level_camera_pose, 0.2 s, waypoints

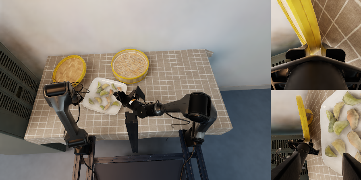R -110 783 389, -67 45 59, 43 88 -19, 42. L -472 895 503, -59 53 61, 27 84 -46, 23. Camera 936, -1 88 48, 100 1 0
R472696347433545559543588481042 L382724376441553561527584454023

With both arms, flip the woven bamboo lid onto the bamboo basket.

R472696347433545559543588481043 L381724371447553566523584452015
